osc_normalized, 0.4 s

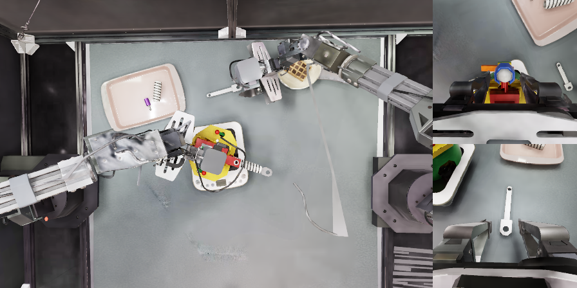R 283 -21 31, -23 67 -71, 94 34 2, 38. L 128 117 113, -1 -3 -100, 95 -32 0, 46. Camera 149 -1 773, -3 6 -100, 0 -100 -6

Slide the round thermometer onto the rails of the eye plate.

[0.000, 0.000, 0.000, 0.000, 0.000, 0.000, -0.41, 0.000, 0.007, -0.065, -0.003, -0.001, 0.001, -0.68]
